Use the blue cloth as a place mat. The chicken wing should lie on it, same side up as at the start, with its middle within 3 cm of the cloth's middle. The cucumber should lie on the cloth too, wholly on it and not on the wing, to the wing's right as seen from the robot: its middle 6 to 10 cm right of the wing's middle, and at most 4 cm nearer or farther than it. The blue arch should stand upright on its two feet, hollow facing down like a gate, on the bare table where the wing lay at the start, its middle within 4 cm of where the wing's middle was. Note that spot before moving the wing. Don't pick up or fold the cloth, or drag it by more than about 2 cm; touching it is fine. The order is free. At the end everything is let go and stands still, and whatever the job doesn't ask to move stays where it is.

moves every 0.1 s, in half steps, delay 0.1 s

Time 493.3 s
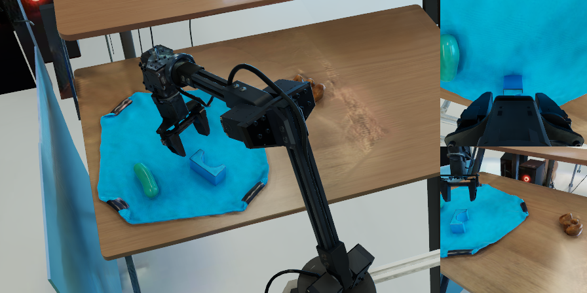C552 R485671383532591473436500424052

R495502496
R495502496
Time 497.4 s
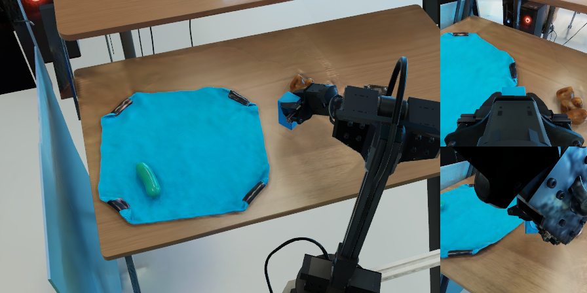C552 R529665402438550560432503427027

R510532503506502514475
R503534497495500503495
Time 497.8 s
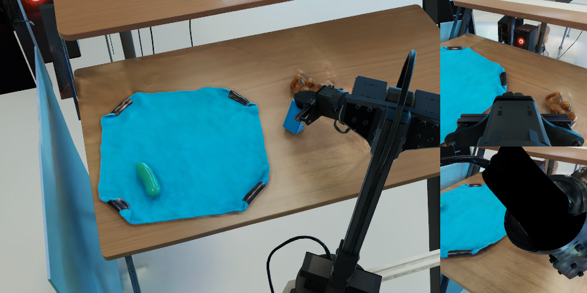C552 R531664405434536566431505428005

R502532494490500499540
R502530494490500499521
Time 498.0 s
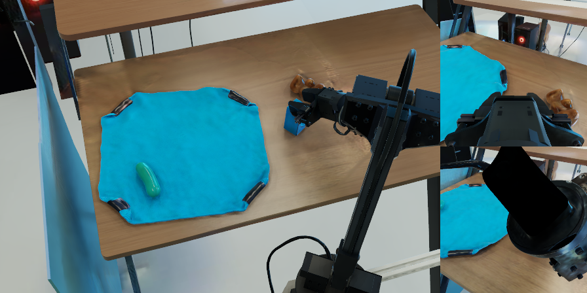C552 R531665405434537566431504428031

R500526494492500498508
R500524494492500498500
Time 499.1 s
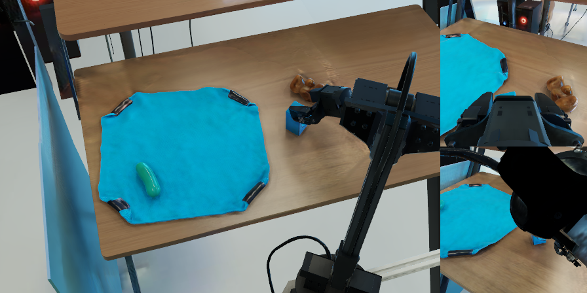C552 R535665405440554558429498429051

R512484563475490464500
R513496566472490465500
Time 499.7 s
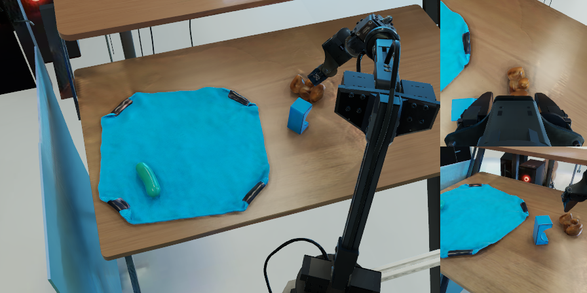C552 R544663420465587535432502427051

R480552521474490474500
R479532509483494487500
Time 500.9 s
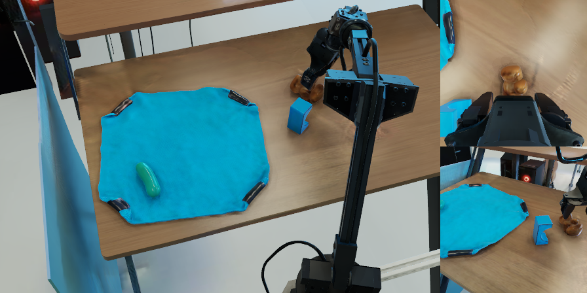C552 R543671425480597517436500423051

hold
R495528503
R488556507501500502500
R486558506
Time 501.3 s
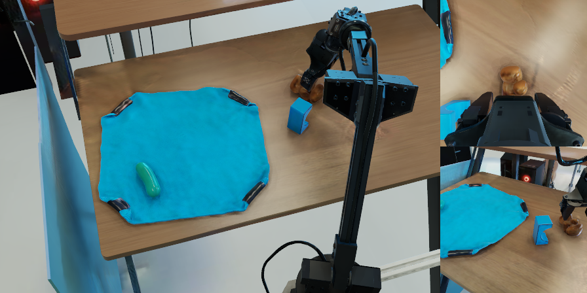C552 R542674426481597517436501423051

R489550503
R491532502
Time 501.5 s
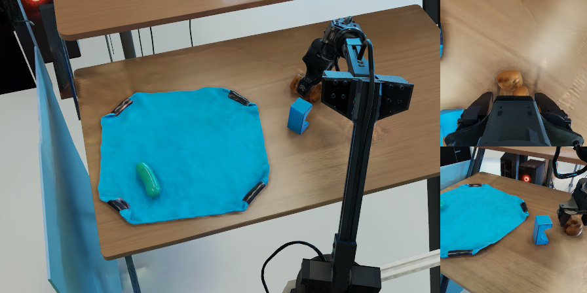C552 R542678426480597517435501424051

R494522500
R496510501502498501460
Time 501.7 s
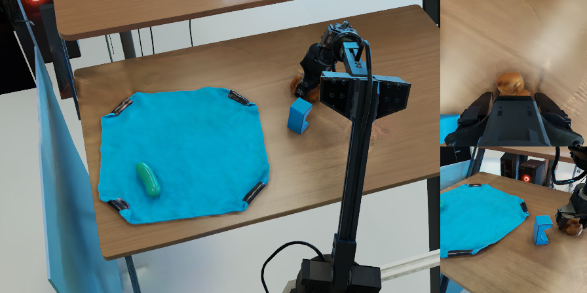C552 R541682427480597517435500424051

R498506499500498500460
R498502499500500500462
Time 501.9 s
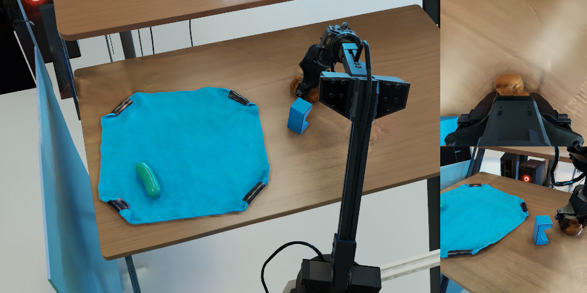C552 R541683427480597517436500423038

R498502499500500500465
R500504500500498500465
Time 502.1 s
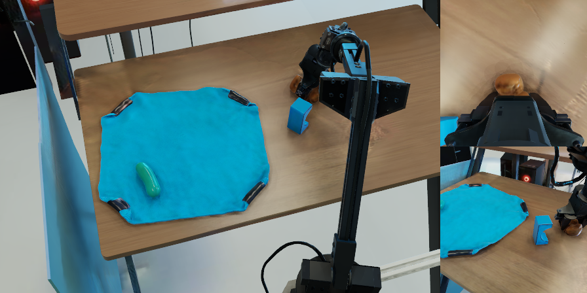C552 R541683427480597517436500423035

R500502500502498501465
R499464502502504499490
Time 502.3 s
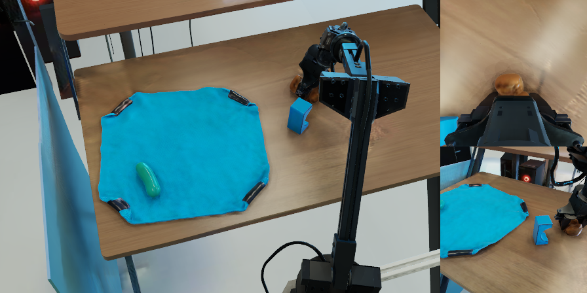C552 R541683427480597517436500423035

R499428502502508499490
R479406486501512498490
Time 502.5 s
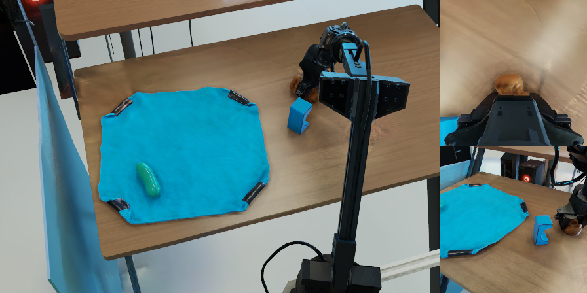C552 R540681426480597516434499424035

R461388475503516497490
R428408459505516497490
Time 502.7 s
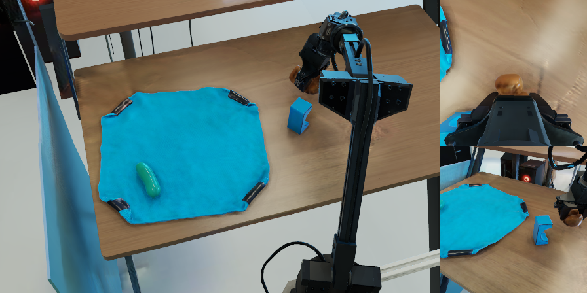C552 R539675426481597516431498428035

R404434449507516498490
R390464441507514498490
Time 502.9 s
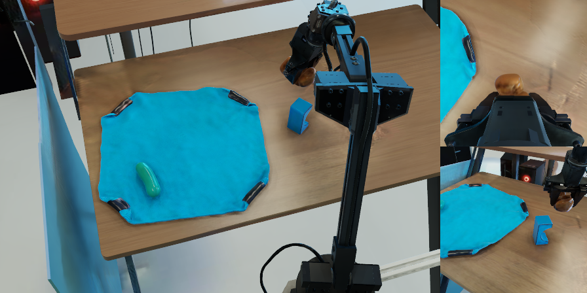C552 R531665420483597518424498435035

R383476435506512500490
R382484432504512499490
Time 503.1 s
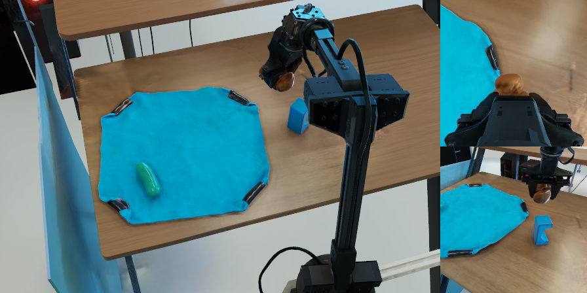C552 R523663416484597520420499439035

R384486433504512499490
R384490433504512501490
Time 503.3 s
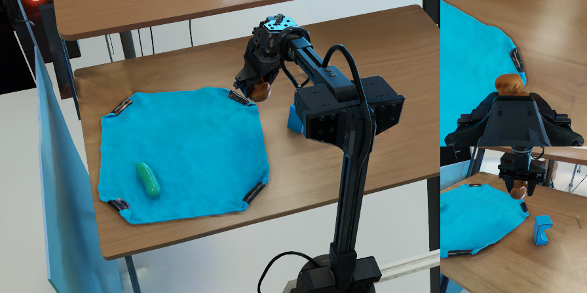C552 R510663408486597521415499447035

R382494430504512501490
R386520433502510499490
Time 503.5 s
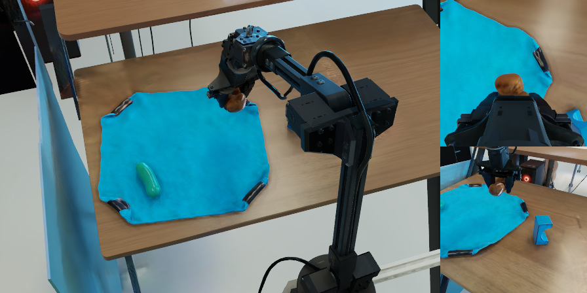C552 R499663402488597522411499454035

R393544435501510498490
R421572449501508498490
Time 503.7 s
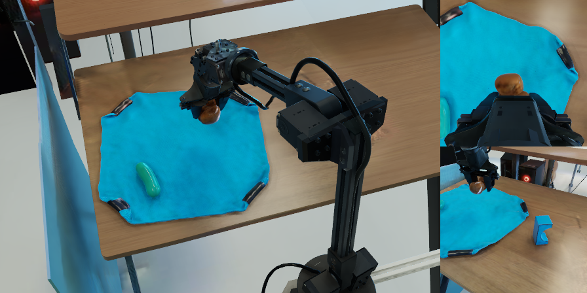C552 R491664397489596524409500458035

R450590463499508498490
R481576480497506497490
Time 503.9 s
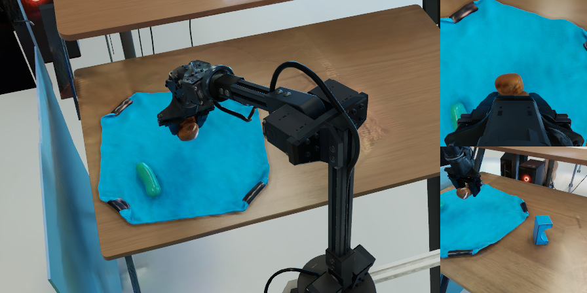C552 R481671392489596525407499463035

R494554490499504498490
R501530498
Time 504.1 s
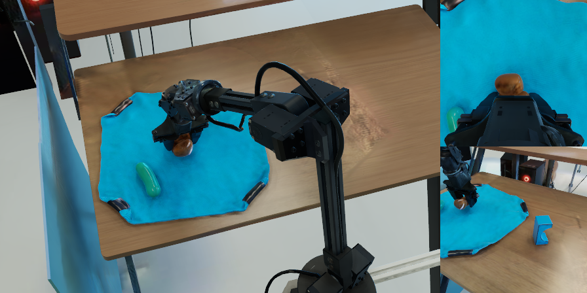C552 R479677390490597524406499465035

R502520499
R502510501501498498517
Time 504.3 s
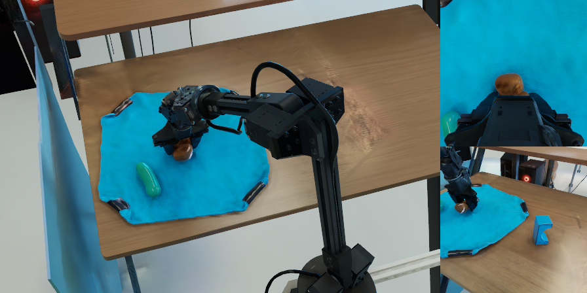C552 R479681390490596525406499466035

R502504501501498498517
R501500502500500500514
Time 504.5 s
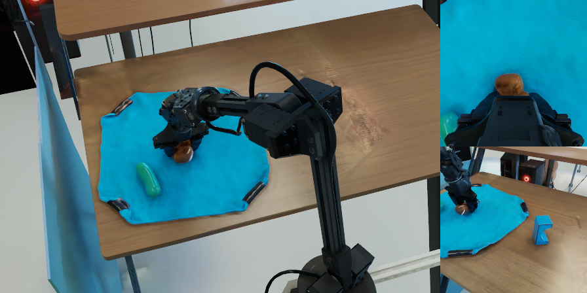C552 R479682390491597524406499466043

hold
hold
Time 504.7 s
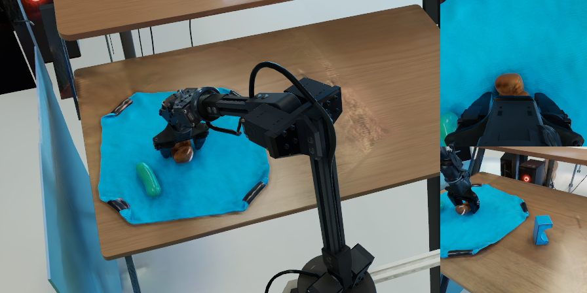C552 R479682390491597524406500466050

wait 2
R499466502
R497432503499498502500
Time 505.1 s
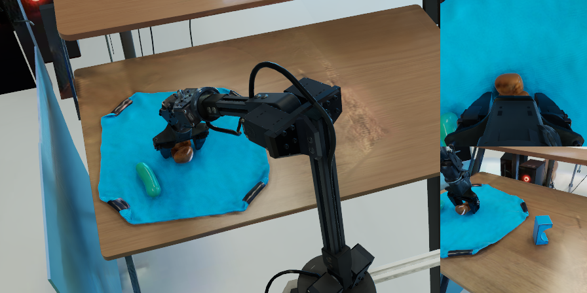C552 R479682390491597524406500466050

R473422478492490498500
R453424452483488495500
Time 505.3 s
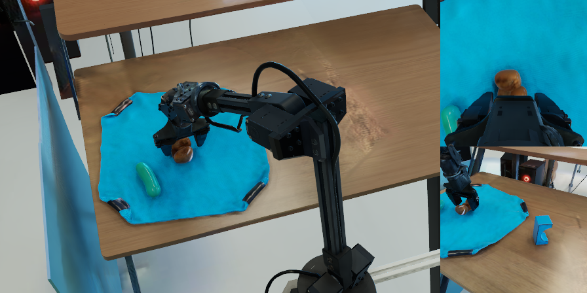C552 R480677389494598521406502465050

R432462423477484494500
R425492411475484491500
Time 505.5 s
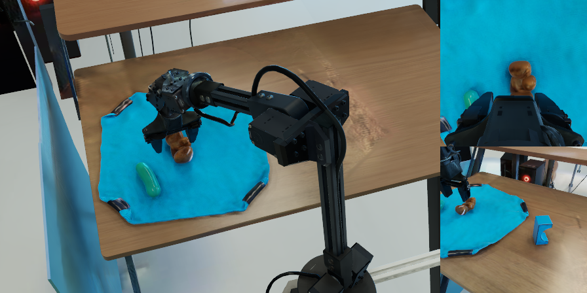C552 R477672385496599515407502463050

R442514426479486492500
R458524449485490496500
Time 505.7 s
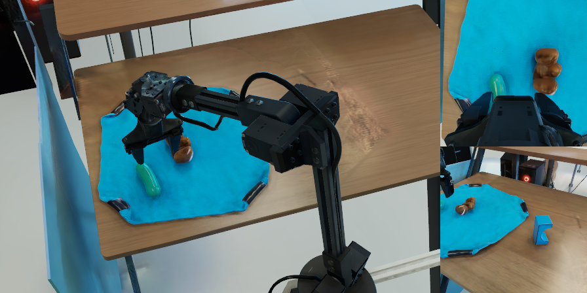C552 R468670376498600506410501456050

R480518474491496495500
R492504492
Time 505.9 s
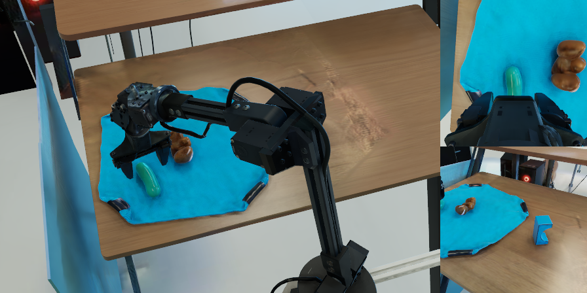C552 R466672372499600502411500454050

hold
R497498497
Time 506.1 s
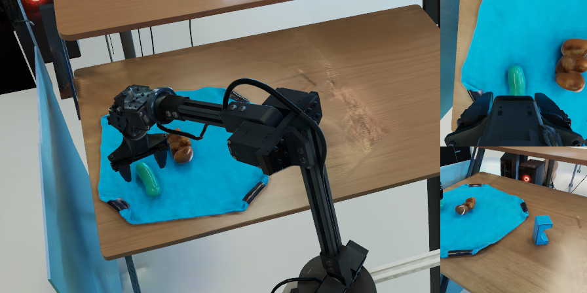C552 R465673371500600501412500453050

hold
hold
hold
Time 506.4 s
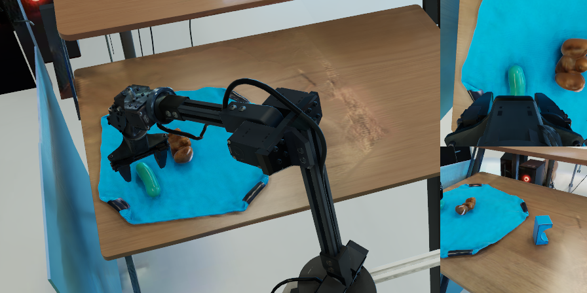C552 R465673371500600501412500453050

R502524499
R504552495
